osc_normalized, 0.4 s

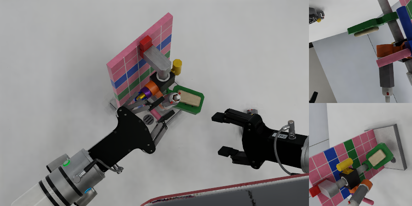R 249 -88 235, 47 68 -56, -69 -12 -72, 61. L 302 11 260, 51 -86 -1, 81 48 34, 20. Camera 100 55 831, 35 -6 -93, -16 -99 0

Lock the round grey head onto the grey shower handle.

[-0.006, -0.081, -0.109, -0.201, -0.100, 0.041, -0.99, 0.000, 0.000, 0.000, 0.000, 0.000, 0.000, 0.32]
